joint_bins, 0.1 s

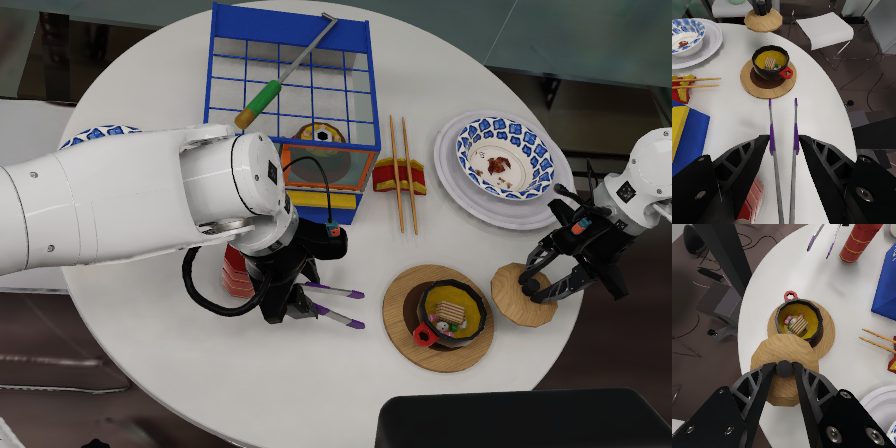R joints 0 -17 -18 -89 23 -12 74, 345 -322 115, -15 44 -88, 94 33 0, 18. L joints 8 -49 13 -103 -47 32 -36, 344 -21 115, -9 -55 -83, -99 15 0, 34. Camera 5 141 856, 50 -23 -83, -13 -97 19

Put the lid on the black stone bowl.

128 125 128 123 128 134 125 46 128 133 131 130 128 128 123 120
